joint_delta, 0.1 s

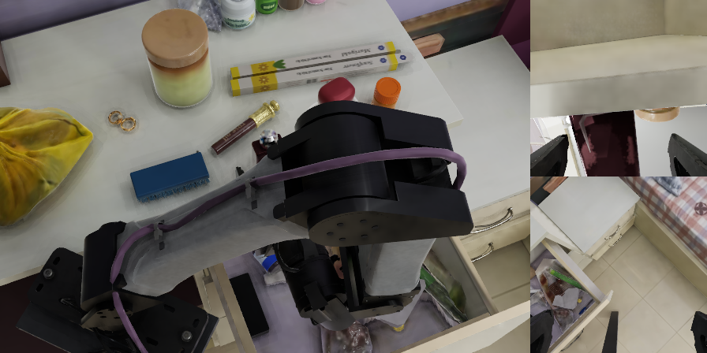R joints -13 76 92 -78 -6 -10, 283 -275 315, 48 0 -88, -1 -100 -1, 90. L joints -61 140 53 -72 -75 26, 230 146 33, 73 67 -9, -66 74 12, 66. Camera -116 5 716, 44 18 -88, 40 -92 1

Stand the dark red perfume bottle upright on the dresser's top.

L384340474481587590501
